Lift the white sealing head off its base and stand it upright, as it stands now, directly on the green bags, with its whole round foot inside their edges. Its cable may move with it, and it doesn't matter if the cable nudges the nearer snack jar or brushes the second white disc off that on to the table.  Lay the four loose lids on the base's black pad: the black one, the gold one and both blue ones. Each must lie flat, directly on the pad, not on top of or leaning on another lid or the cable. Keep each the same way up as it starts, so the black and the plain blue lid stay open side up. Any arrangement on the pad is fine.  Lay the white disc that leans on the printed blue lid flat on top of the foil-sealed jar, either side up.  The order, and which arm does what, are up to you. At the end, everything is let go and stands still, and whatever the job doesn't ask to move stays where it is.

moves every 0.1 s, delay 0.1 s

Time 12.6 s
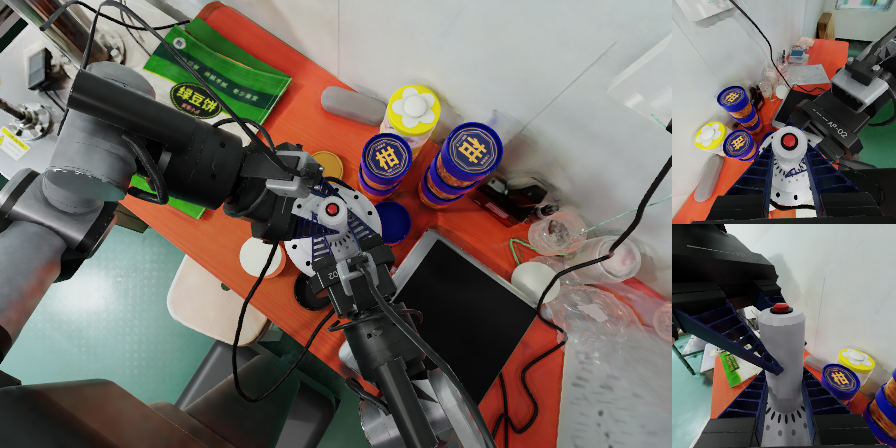C579 R496641285460511591591500540039e550636160 L502631278582554481477500403039e402636280

L500499500500500500463
L500499500500500500463
L501499500500500500463
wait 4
R499500500500500500540
R499500500500500500539
R500500500500500500533
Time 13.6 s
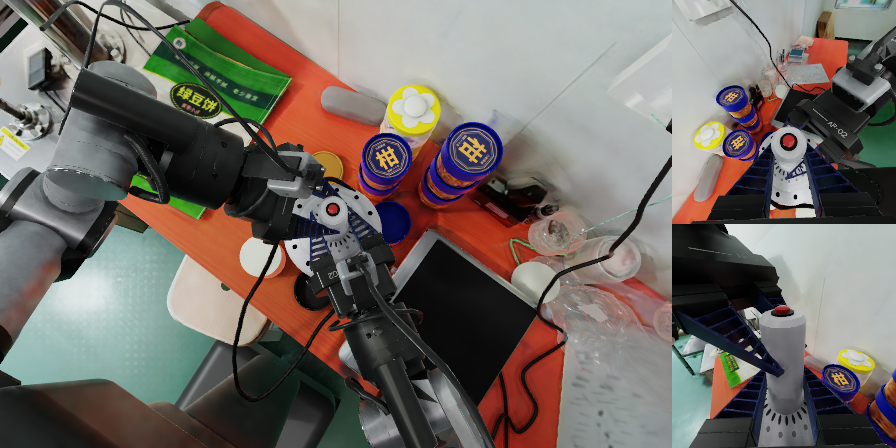C579 R496641286460510591591500540054e550636160 L502632278581555481477500403038e402636280

R502502500499500500514
R502503500
R502504500
R502504500
R502504500
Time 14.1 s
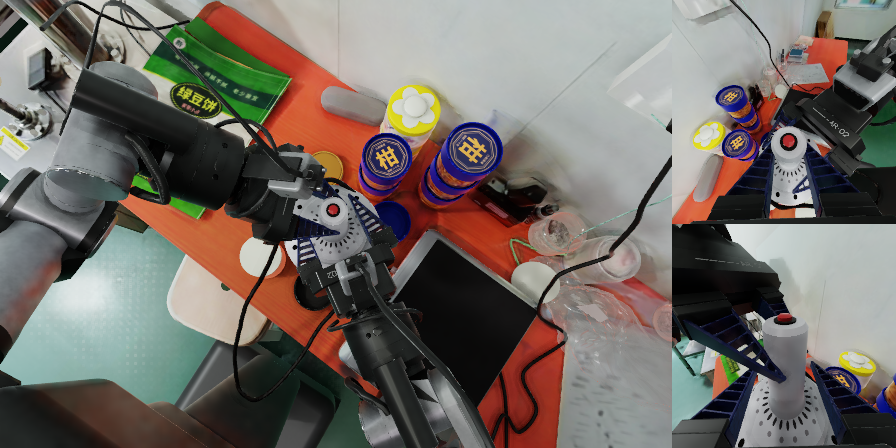C579 R496640286459510591591500541078e550636160 L502632278581555480477500403038e402636280

R502505499
R501504499
R501503500
R501503500
R501503499
R500503499
R500503500
R501503500
R500503499
R500503499
R500503499
R501503500
R501503500
R500502500
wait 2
L496500507500497500490
L492500514500495500490
L485500523500492500490
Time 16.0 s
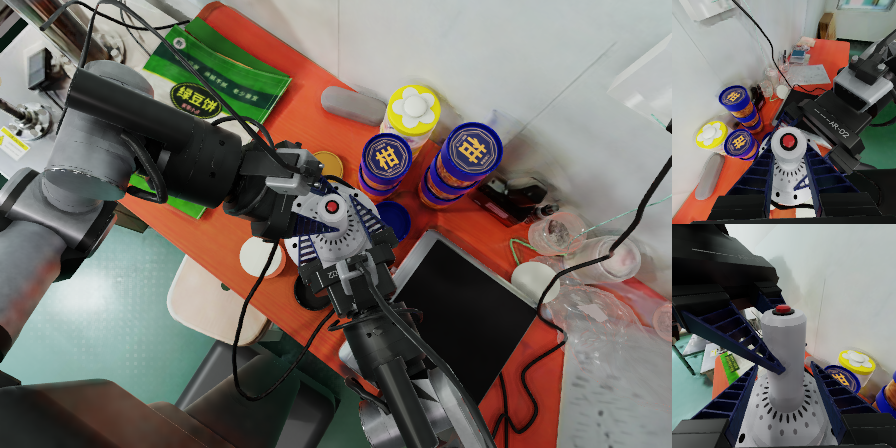C579 R496641286459510591591500541078e550636160 L502631280582554483479500402038e401636280

L481500529500489500490
L487501519500493500490
L486501516500494500490
L479500521499492500490
L477501525500491501490
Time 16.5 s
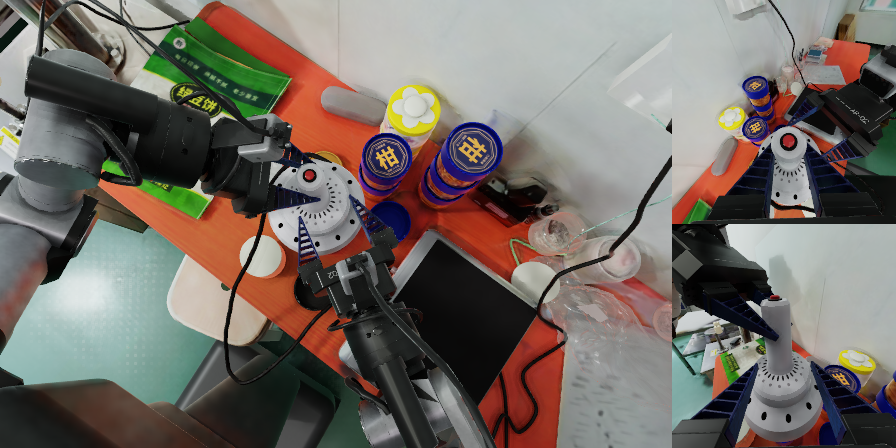C579 R496641286459510591591500541078e550636160 L494631291584554495493500400038e394636279

L476501522500492501490
L473501521500492500490
L470501523500491500490
L481502514499494501490
L482502514499495501490
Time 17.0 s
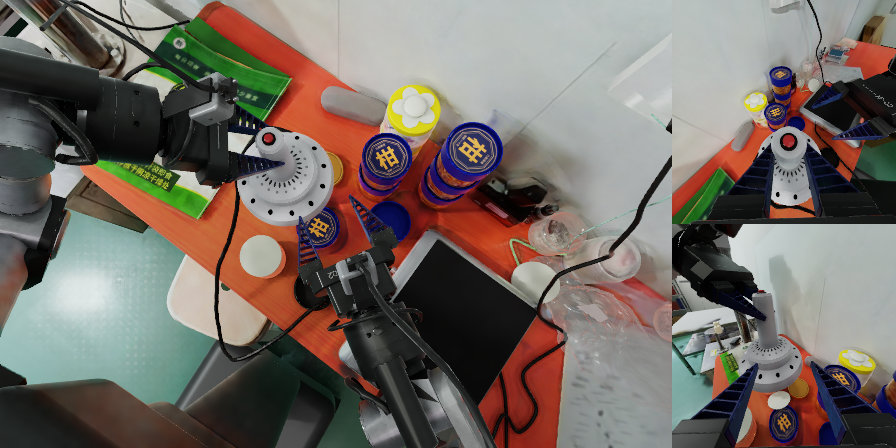C579 R496641286460510591591500541078e550636160 L481630303584554508509500400038e384636277

L476502518500493500490
L469502524500491501490
L480501514500494501490e484497495
L481504515500494500490
L475508518500493500490
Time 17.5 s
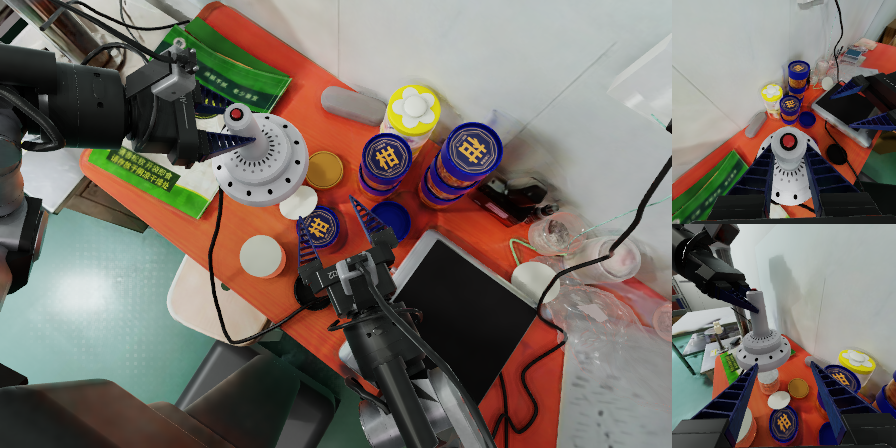C579 R496641286460510591591500541078e550636160 L470630311582554517520500402038e377636274

L470510522499491501490
L472514522499491500490
L474518521500491500490
L474521519499491501490
L484513511499495501490
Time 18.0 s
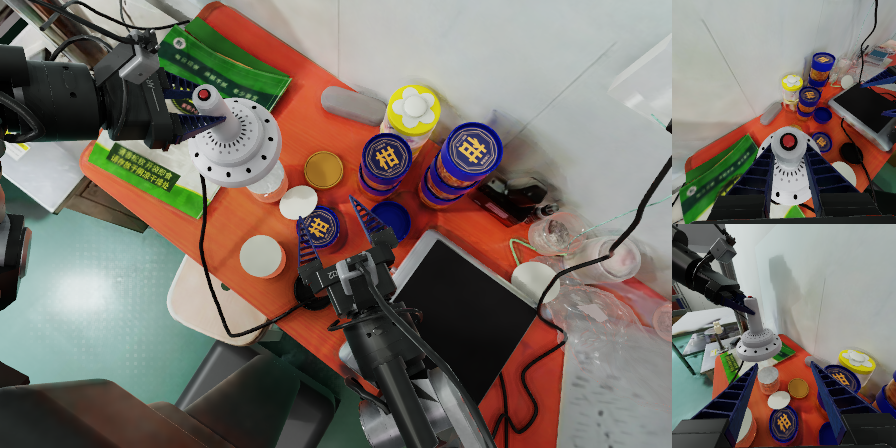C579 R496641286460510591591500541078e550636160 L457636322579554530535500406038e371639267

L485515511499494500490
L481520514500493500490
L476527516500492501490
L485517510499494500490
L485517510499494500490
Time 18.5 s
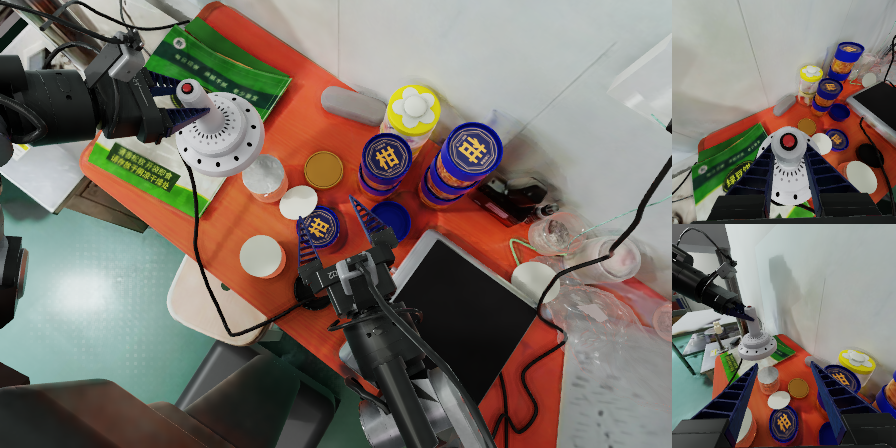C579 R496641286460510591591500541078e550636160 L448645329575554539546501411038e368643260

L481521515500493500490
L476527517499492501490
L484518510499494500490
L484517510499494500490
L481521514499493500490
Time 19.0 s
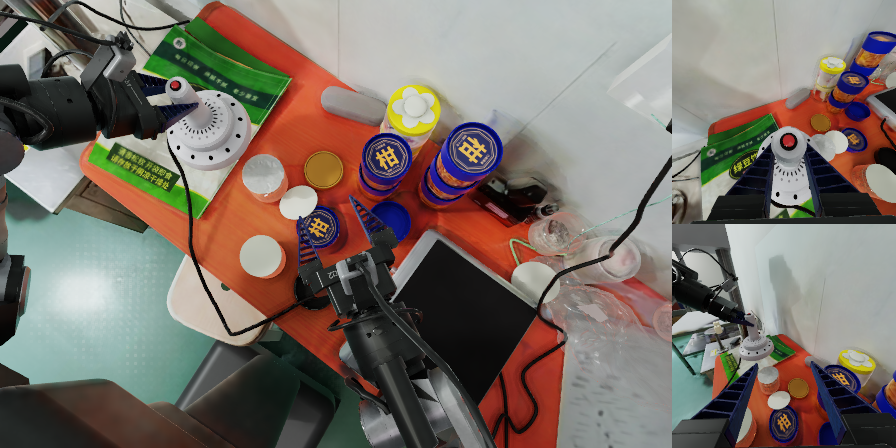C579 R496641286460510591591500541078e550636160 L439654336570554548556500417038e367646254

L476526516499492501490
L485518509499495500490
L485518510499494500490
L480521514500493500490
L476526516500492501490
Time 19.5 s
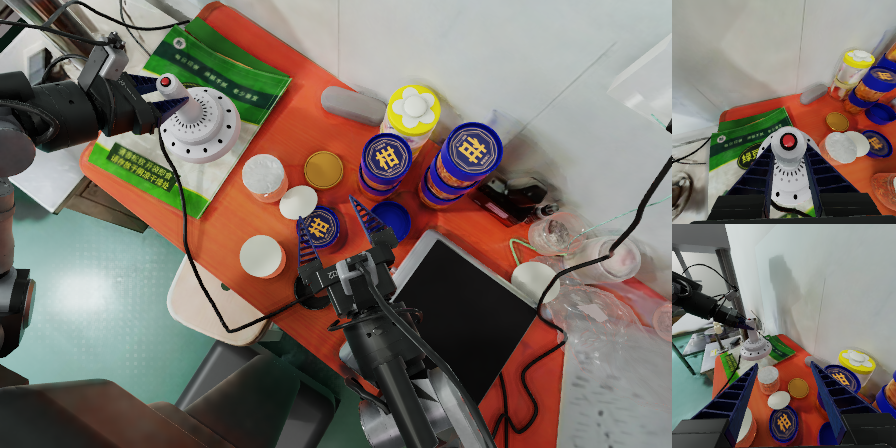C579 R496641286460510591591500541078e550636160 L430663343563554556566500425038e367649249

L484518510499494501490
L486518509499495500490
L482523513500494500490
L481523511499494500490
L486521508499495500490
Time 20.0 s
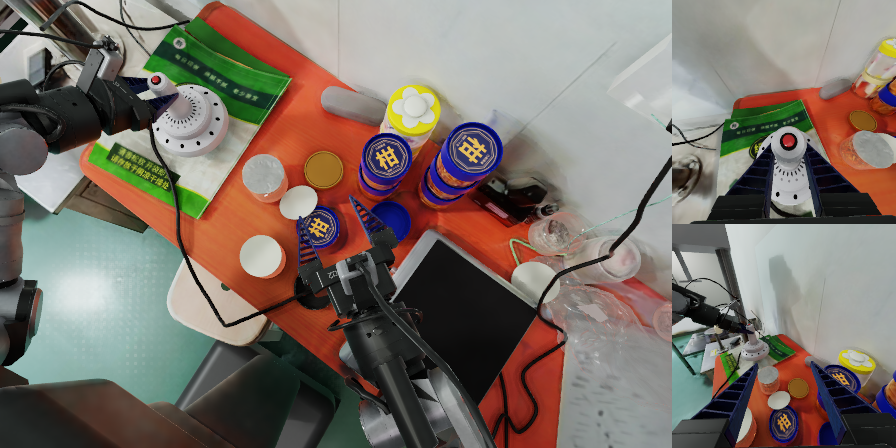C579 R496641286460510591591500541078e550636160 L421674350556554563574500433038e369651246

L488522509499496500490
L491521505
L497517502
L500513500
L500511500
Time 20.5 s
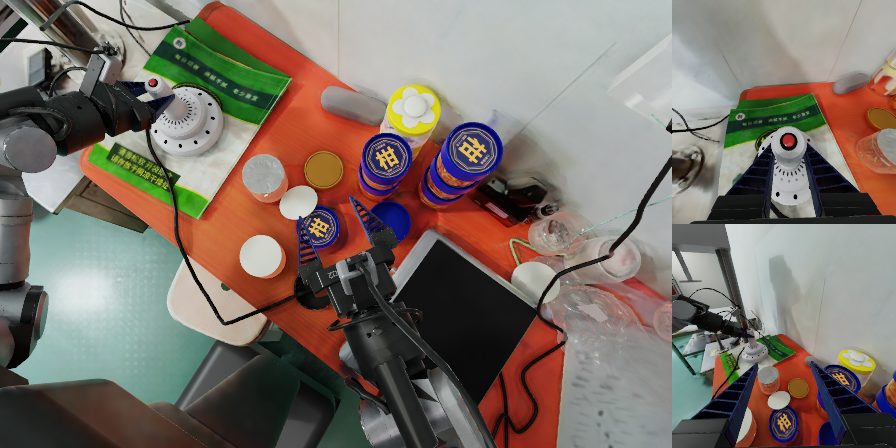C579 R496641286460510591591500541078e550636160 L416682354553554565578500437038e370652245

L501506499500500500540
L502503499500500500540
L502503498499501501540
L501505497499501501539
L500505496499501501525
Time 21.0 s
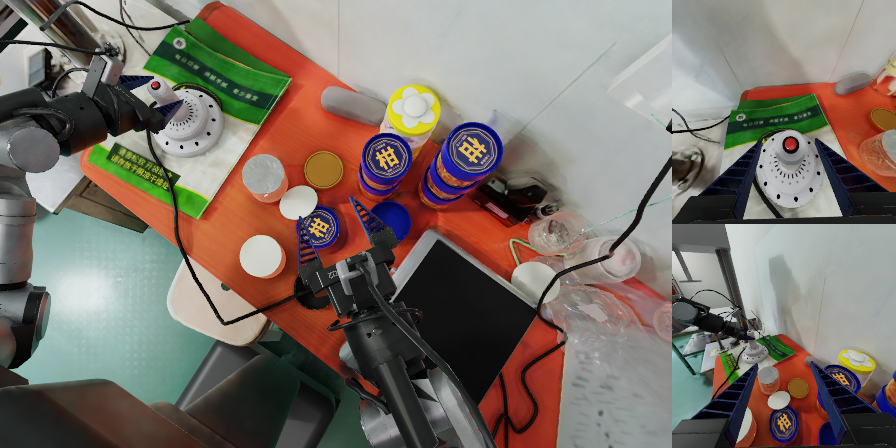C579 R496641286460510591591500541078e550636160 L416683355553553566578501437085e371653245

L500506496498501501511
L500506496
L501506496
L501506496
L497498491
L493490485496502502500
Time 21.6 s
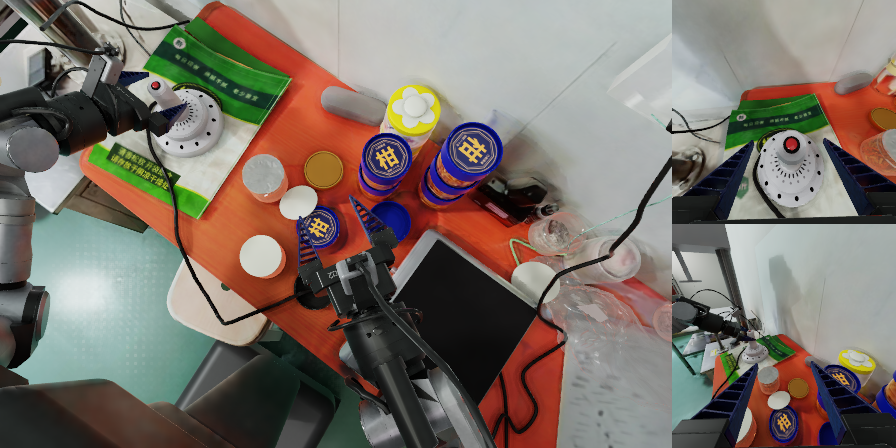C579 R496641286460510591591500541078e550636160 L416682354553553566578501437103e370652245

L487480477495502504500
L486475471495503505500
L492480467495503505500
L497485466495502505500
L500491470496502504500
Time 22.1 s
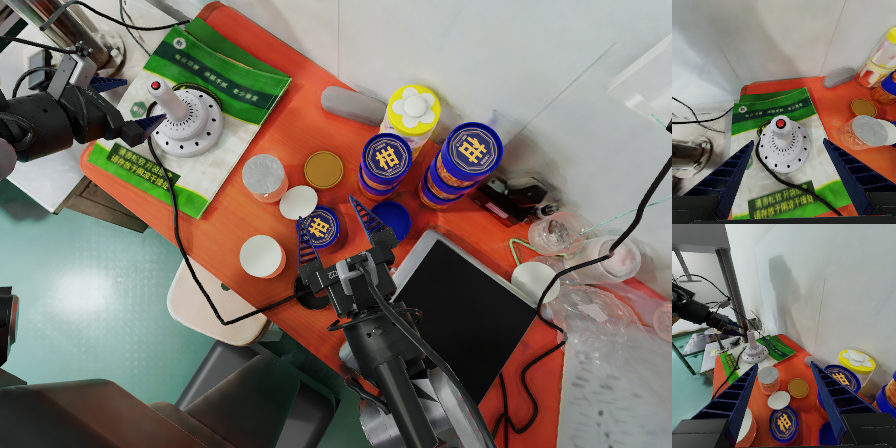C579 R496641286460510591591500541078e550636160 L411671342552561560576500435103e362648242

L502484472496503504500
L505478469494503504500
L505476478496503504500
L504479486497502504500
L502489493498501503500
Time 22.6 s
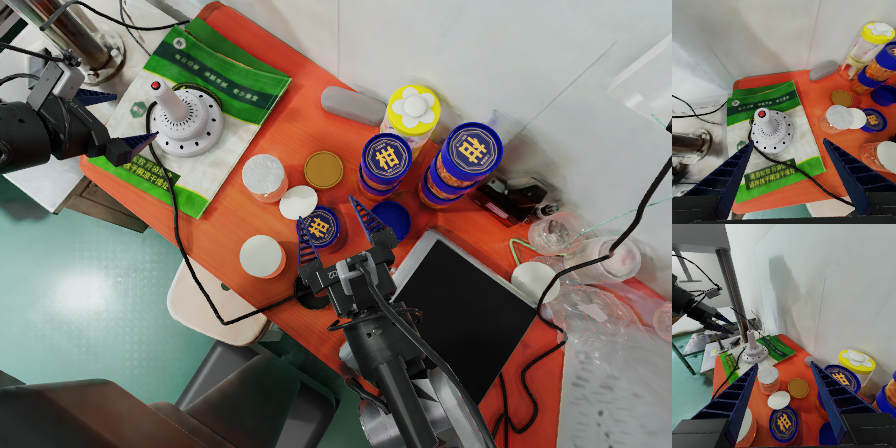C579 R496641286460510591591500541078e550636160 L413659329550568554573500432103e357643243

L500499497
L499505497
L499505497
L499505497
L499505497
L499505497
L499504498
L500503498
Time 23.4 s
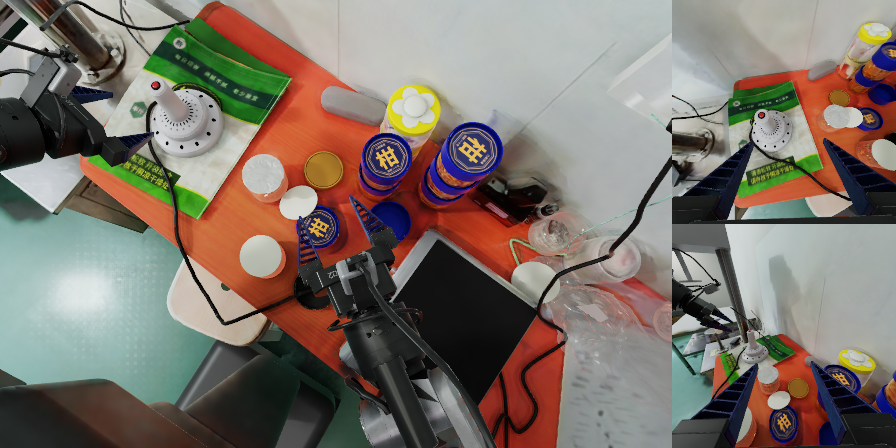C579 R496641286460510591591500541078e550636160 L414657329549569553573501432103e356642245

L500502499
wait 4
R504506503499501498500e500500502
R515524510494502494500e500501508
R527546518488503488500e501501517
R538563521482504484500e501501526
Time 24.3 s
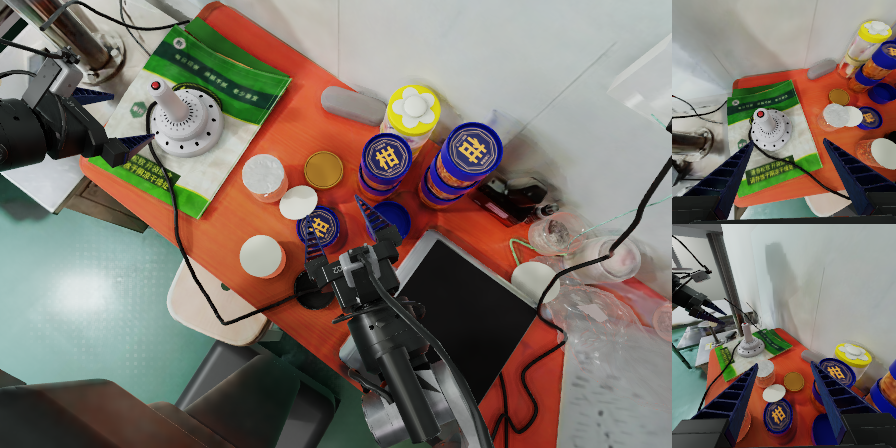C579 R500649288462519591592497539078e550636163 L414658328549569553573500431103e356642245

R543574517477502481500e501500532
R543577509474498481500e500497536
R539573499472494483500e499495538
R533564490472491485500e498493539
R525550483473489489500e497491537
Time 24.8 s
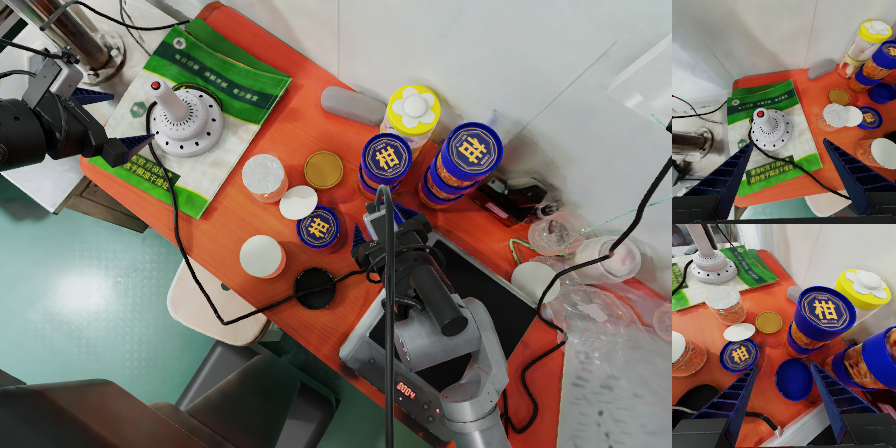C579 R520688291473568569587486548078e550635179 L414658328549569553573500431103e356642245

R516536478476487493500e496490534
R509522479481487496500e496490528
R505512483485490498500e497492522
R503505490491494499500e498494514
R501500498497498500500e500497505
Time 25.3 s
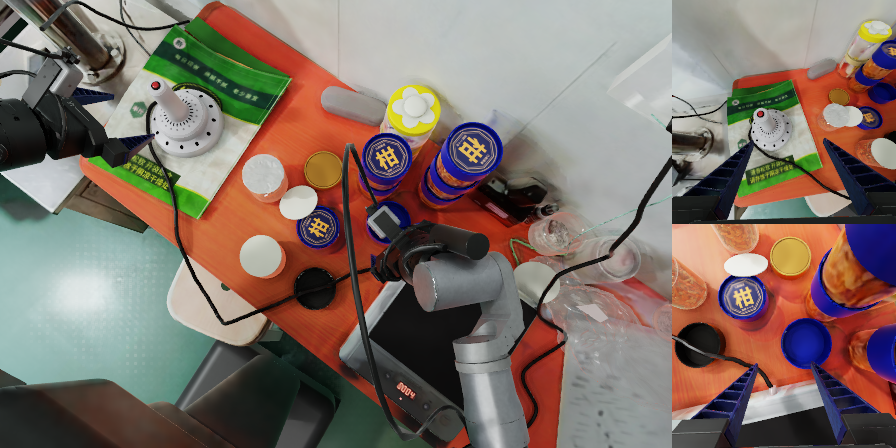C579 R526703280470589533573499568078e548631194 L414658328549569553573500431103e356642245

hold
hold
hold
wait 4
R498505502500500500460
R495510504500500500460
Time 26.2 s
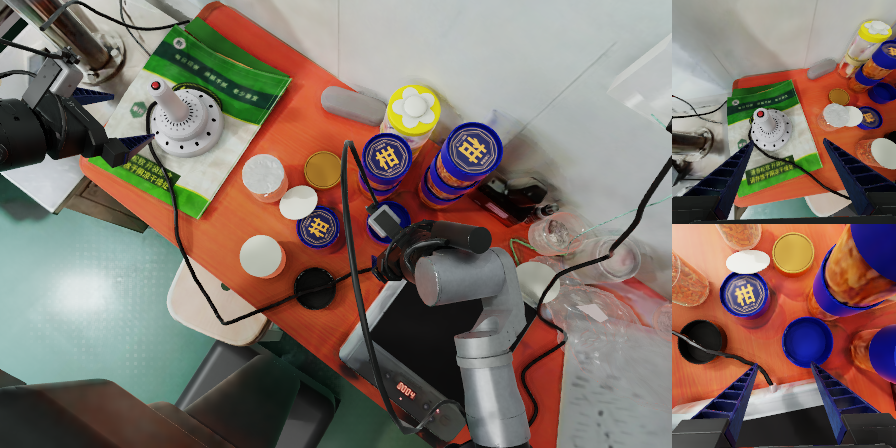C579 R525703280469590531572501569071e547631195 L414658328549569553573500431103e356642245

R493512505501500500462
R494512506501500500481
R494513505500500500493
R497508502
R498507503
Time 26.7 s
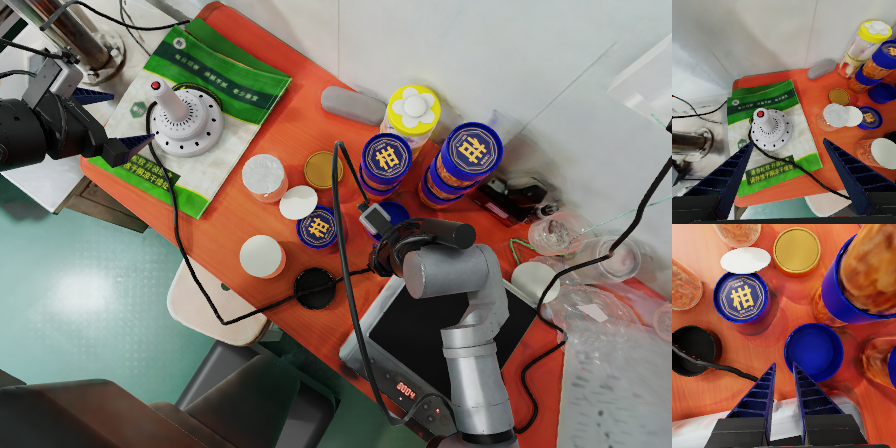C579 R522709282469590531572501569027e544633198 L414658328549569553573500431103e356642245

R498510505
R496513505
R496513505
R496513505
R497512505
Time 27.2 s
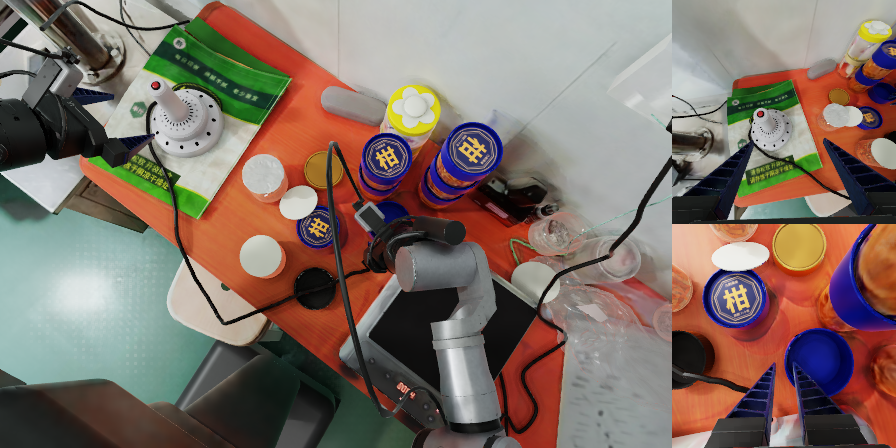C579 R520714285469590531572501569027e541635200 L414658328549569553573500431103e356642245

R499507503500501499474
R501502501500501499474
R501500501500500500487
hold
hold
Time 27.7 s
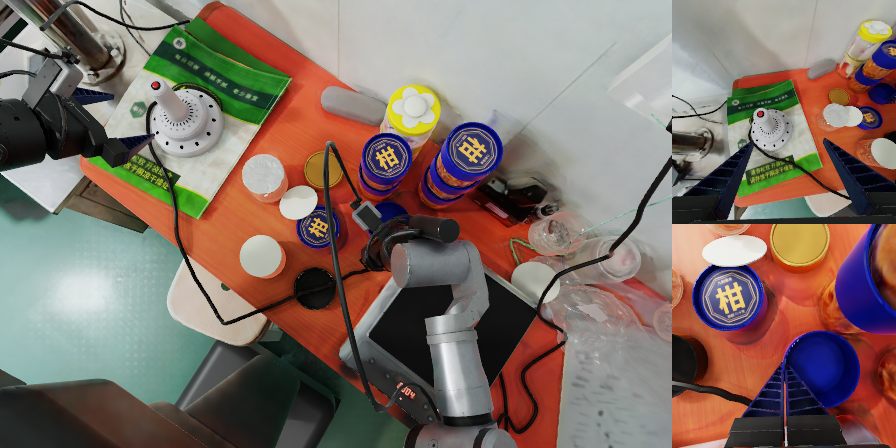C579 R520717285470590531572501569004e539636201 L414658328549569553573500431103e356642245

hold
R500494498
R501489494
R502487492
R502491493
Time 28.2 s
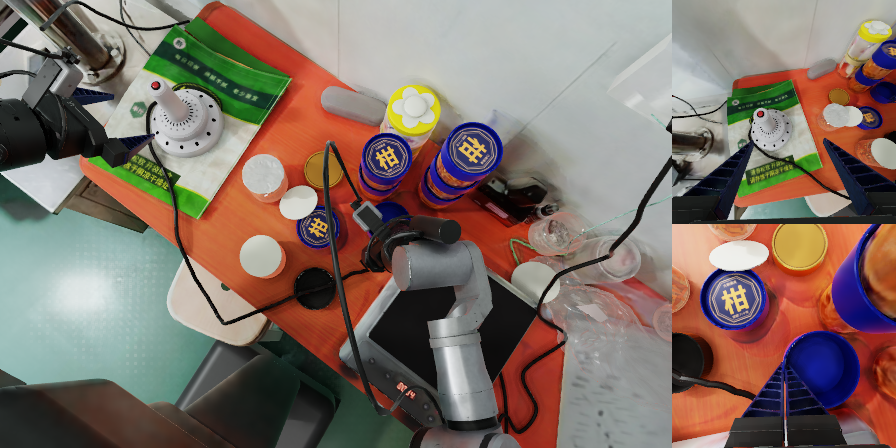C579 R520714284470590531572500569004e541635200 L414658328549569553573500431103e356642245

R499490495
R497488494
R497487495
R497487495
R497487494
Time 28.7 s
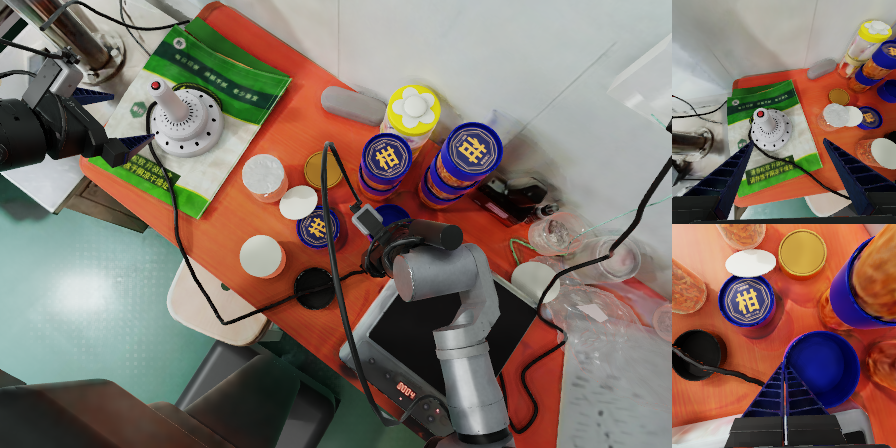C579 R519707281470590531572500569004e544633197 L414658328549569553573500431103e356642245

R498491496
R498491496
R497489495
R497487495
R497487494
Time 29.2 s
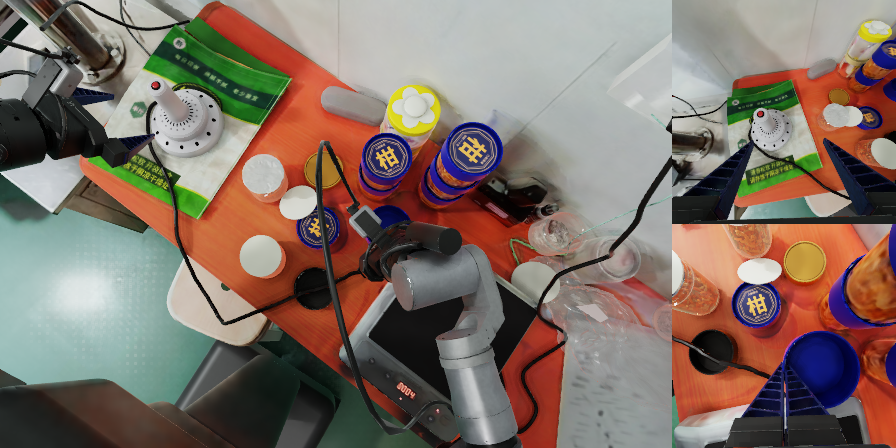C579 R518702280469590531572500569004e546632195 L414658328549569553573500431103e356642245

R497487494
R498491496
R499496498
hold
hold
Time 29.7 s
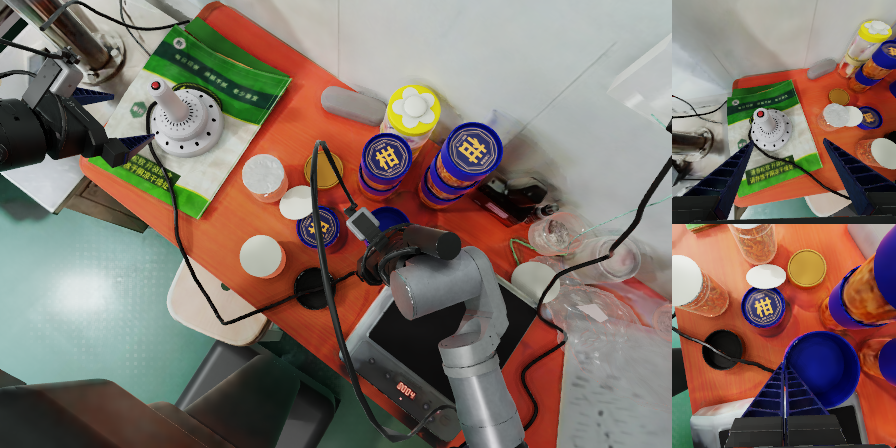C579 R516698278469590531572500569004e548631194 L414658328549569553573500431103e356642245

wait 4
R504501498e501502496
R514501494501503502497e502505488
R527502487501506503497e504508477
R540503479500509503497e505509469
R550503471500511503497e504510462
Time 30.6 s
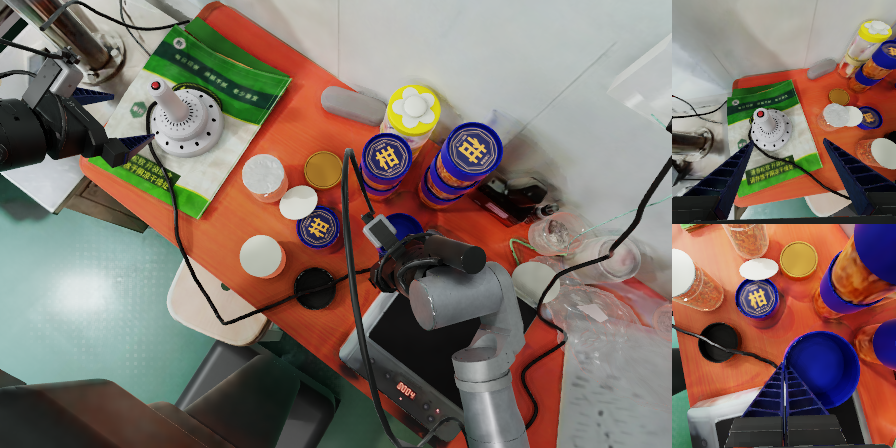C579 R524698274469589534576502565004e549633187 L414658328549569553573500431103e356642245

R559504463501512502497e503509456
R563504455500513501497e502506453
R563502449499513499497e500503454
R558500448499511498497e499500458
R549499452499509497497e498498464
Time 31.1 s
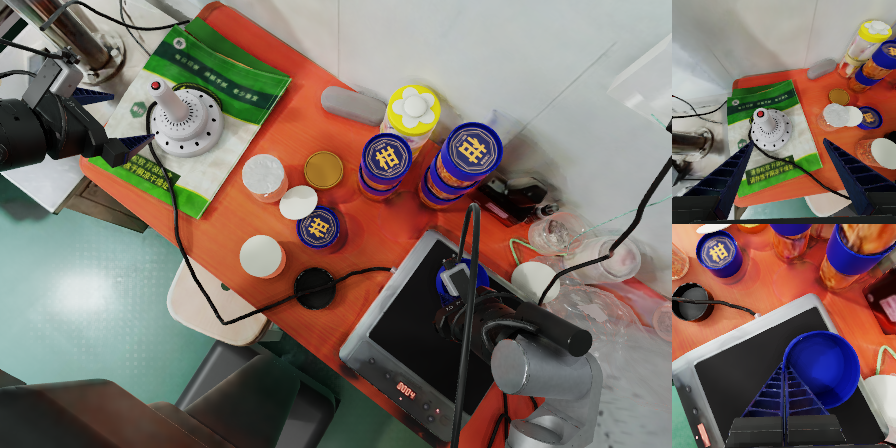C579 R555699252476589540588503548004e550636166 L414658328549569553573500431103e356642245

R537498462499507497497e498497473
R522499476499504498497e498498484
R508500490e499499494
hold
hold
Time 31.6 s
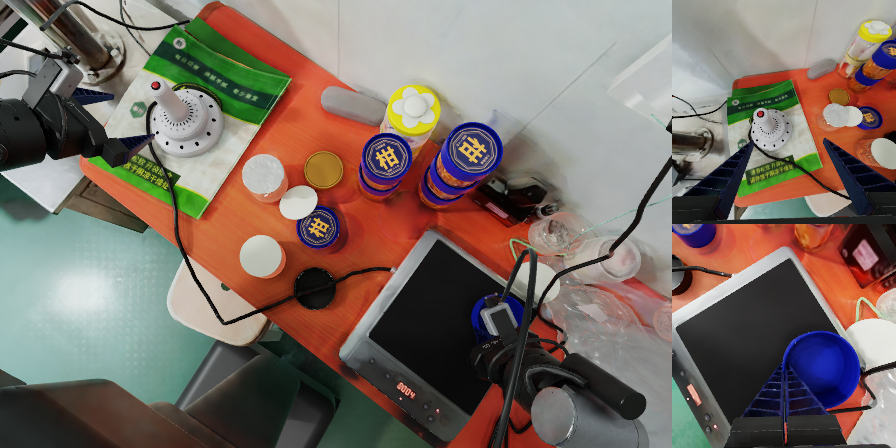C579 R568699238482590540592500540004e549636155 L414658328549569553573500431103e356642245

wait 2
R500506500
R500512501
R500515500
R499512500
R499506500500500500523
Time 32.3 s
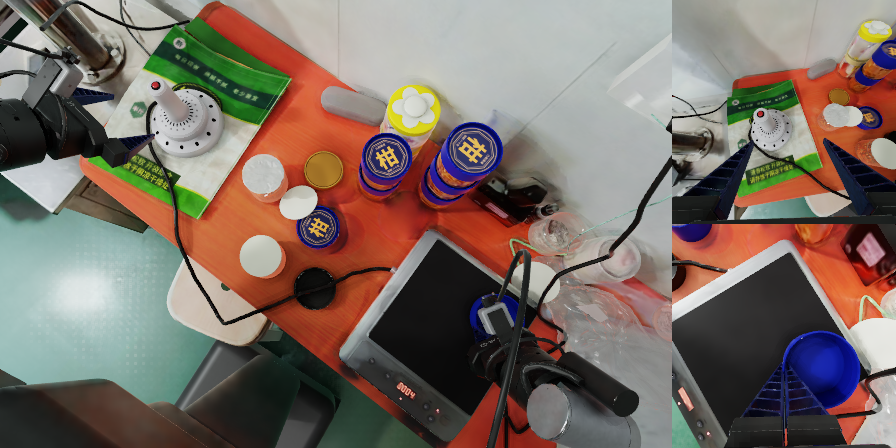C579 R569703239482590540592500540004e549637156 L414658328549569553573500431103e356642245

R499503500500500500523
R500501500500500500516
hold
hold
hold
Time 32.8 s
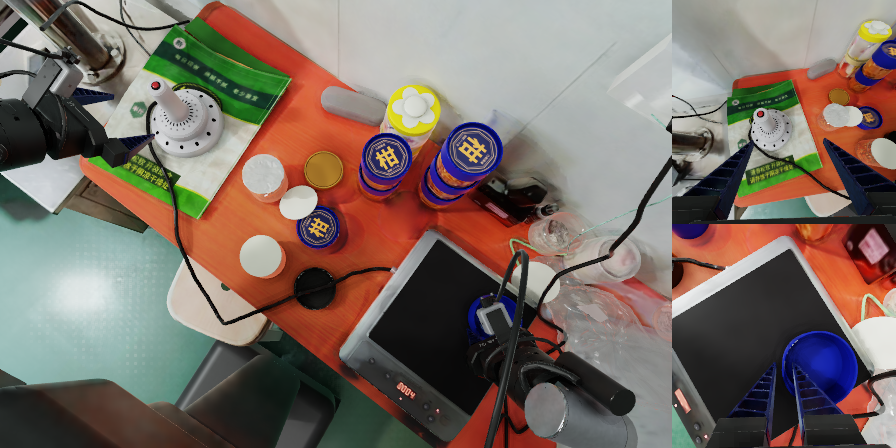C579 R569703239483590540592500540026e548637156 L414658328549569553573500431103e356642245

hold
R500495500
R500489500
R500485500
R500484501
R500488501e506491498
R501487502e507491498
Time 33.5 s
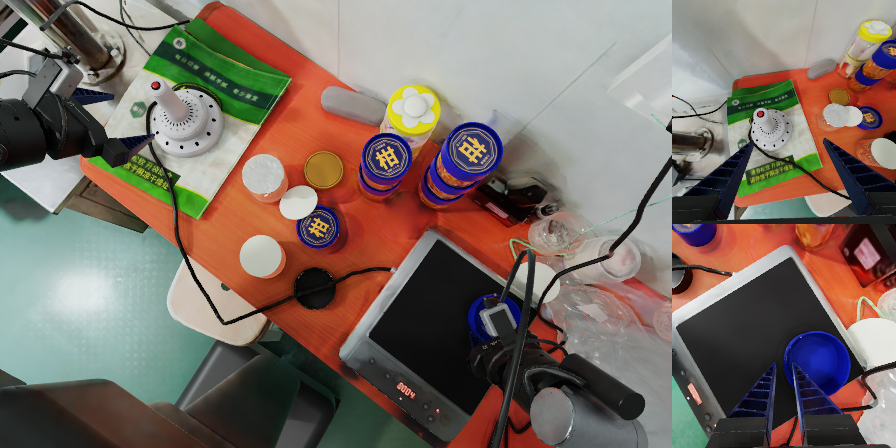C579 R568699238482590540592500540026e550635155 L414658328549569553573500431103e356642245

R501486501
R500484501
R501484501
R501490502
R500495502
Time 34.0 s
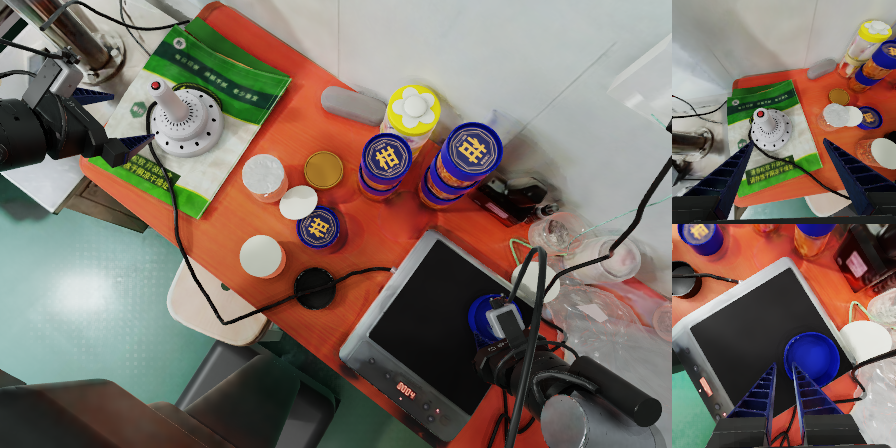C579 R568692238482590540592500540026e552632154 L414658328549569553573500431103e356642245

R500498501
hold
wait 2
R492502503500497500500e500501502
R470509509499490501500e498506508
R440518516498481501500e495512516
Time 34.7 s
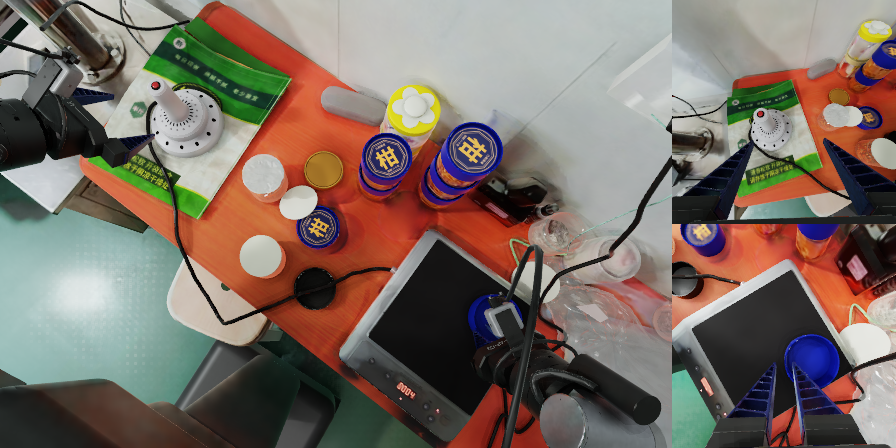C579 R566693239481590539590500543026e552632156 L414658328549569553573500431103e356642245

R414521519498473501500e492516523
R397520516499467501500e489517528
R391515510500464501500e488517530
R395509502501465500500e487515530
R407504495502468500500e488512527
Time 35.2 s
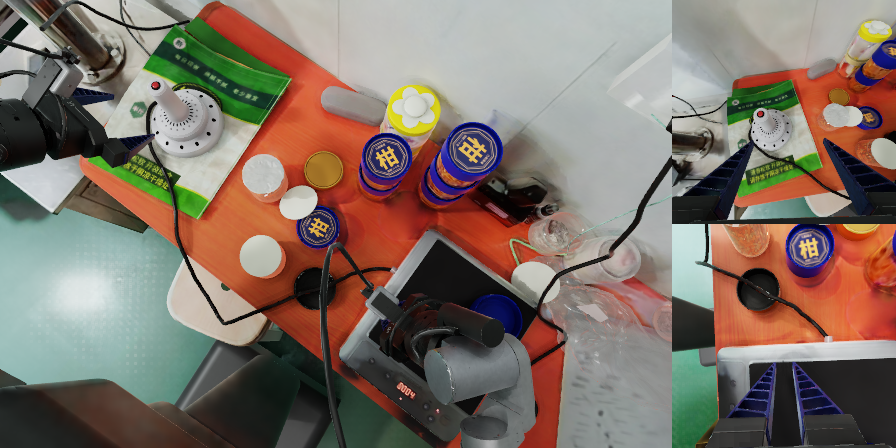C579 R519702246463590522556503583026e547640167 L414658328549569553573500431103e356642245

R428501491503474501500e490508520
R457500492502484500500e494504512
R483500497501494500500e498502505
R496499500
hold
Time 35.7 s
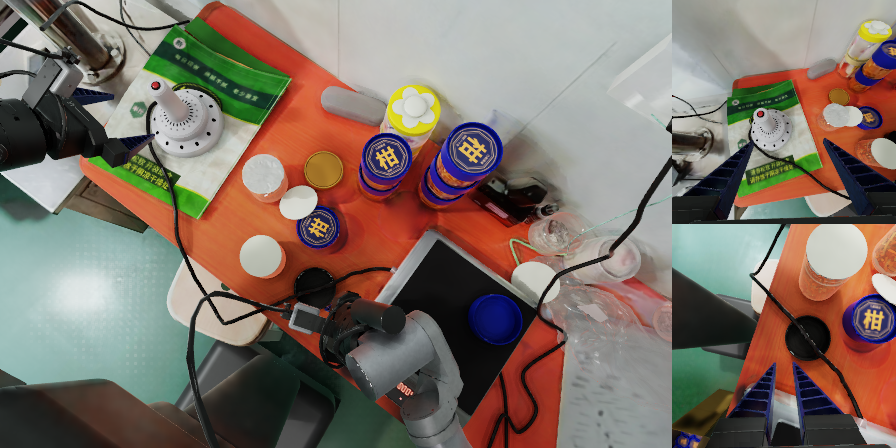C579 R494703243458590512528501596026e543643175 L414658328549569553573500431103e356642245

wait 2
R496504502500500500494
R492509504500500500494
R491512503
R492512503
R491512503
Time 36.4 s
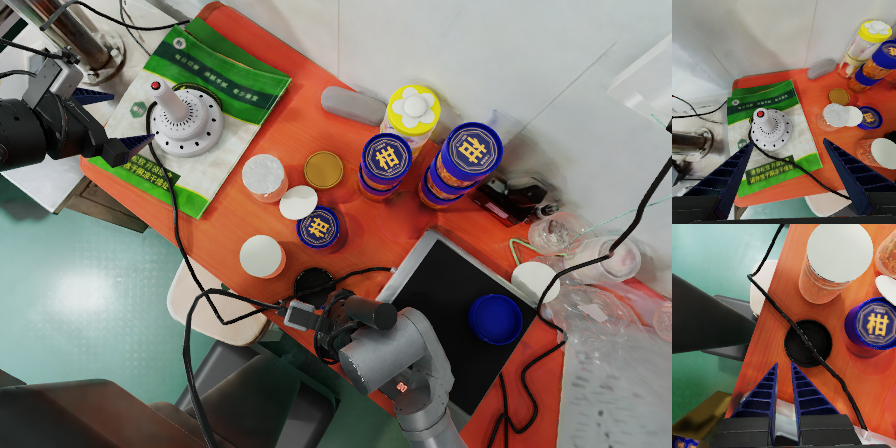C579 R491706245458590512528500596021e542645176 L414658328549569553573500431103e356642245

R491511503
R493512502e499500505
R494514502e500499504
R495514501
R495514501
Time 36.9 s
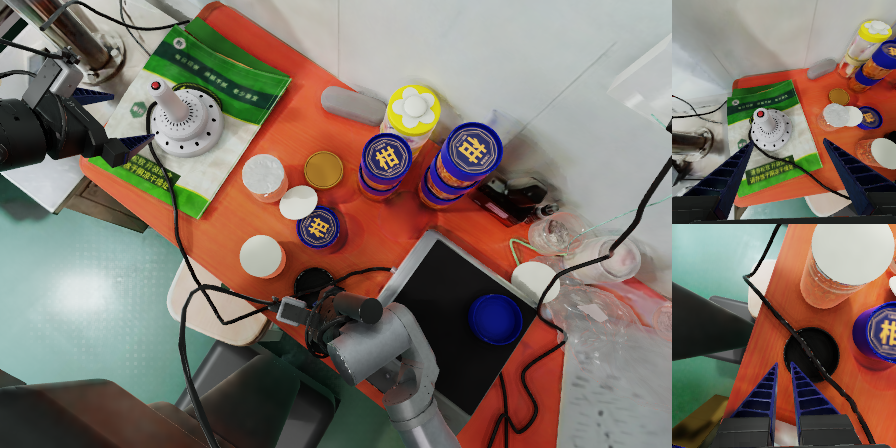C579 R487712246458590512528500596020e540646178 L414658328549569553573500431103e356642245

R494514501
R494515501
R494511500
R497506499500500500480e502498502
R499503499500500500480e504497502
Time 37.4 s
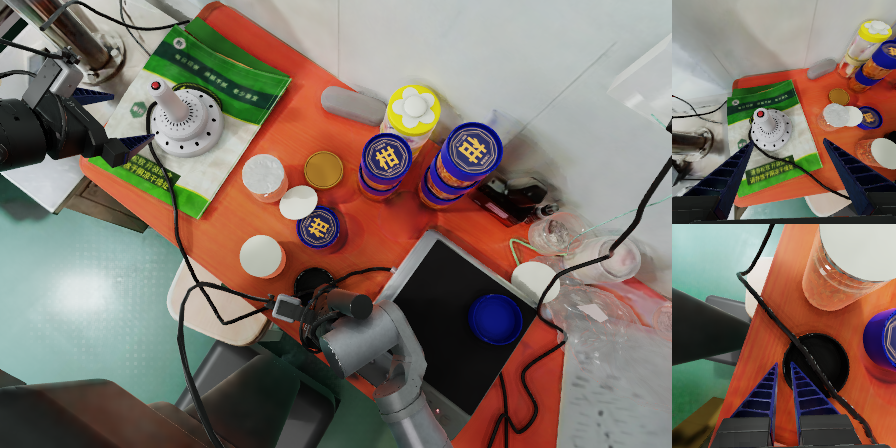C579 R484718247457590512528500596014e537648179 L414658328549569553573500431103e356642245

R502501499500500499493
hold
hold
hold
R502495499
R504489498
